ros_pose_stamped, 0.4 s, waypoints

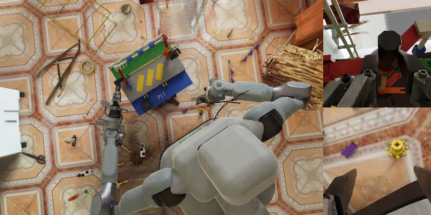R 149 -180 132, -13 25 -96, -67 -73 -10, 70. L 509 168 417, 74 -67 11, -14 0 99, 22. Camera 223 91 1533, 4 -3 -100, -56 -83 0
right_pose: {position: {x: 0.1487, y: -0.1796, z: 0.1320}, orientation: {x: -0.924, y: 0.354, z: 0.106, w: 0.094}}
right_gripper: {position: 0.0698}
left_pose: {position: {x: 0.5085, y: 0.1684, z: 0.4174}, orientation: {x: 0.623, y: 0.243, z: 0.334, w: 0.664}}
left_gripper: {position: 0.0218}

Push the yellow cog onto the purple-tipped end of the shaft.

right_pose: {position: {x: 0.1331, y: -0.1909, z: 0.0918}, orientation: {x: -0.930, y: 0.342, z: 0.127, w: 0.049}}
right_gripper: {position: 0.0700}
left_pose: {position: {x: 0.5086, y: 0.1684, z: 0.4174}, orientation: {x: 0.622, y: 0.243, z: 0.334, w: 0.665}}
left_gripper: {position: 0.0000}
